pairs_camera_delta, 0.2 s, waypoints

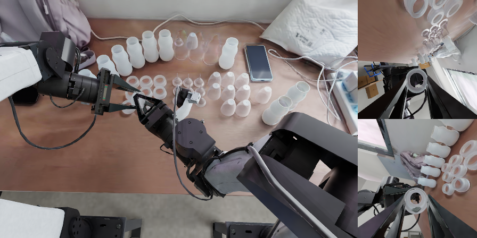R -89 -42 493, -66 -65 36, 22 29 93, 42. L -111 -48 492, 85 16 50, 15 -99 5, 38. Camera 564, -1 -43 -90

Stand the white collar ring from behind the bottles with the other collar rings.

R: position x=-1 y=+1 z=+0 rotation rx=+0.2 ry=-0.2 rz=-0.6 grip=+16 | L: position x=+1 y=+2 z=+1 rotation rx=-1.3 ry=+0.3 rz=+0.0 grip=-11
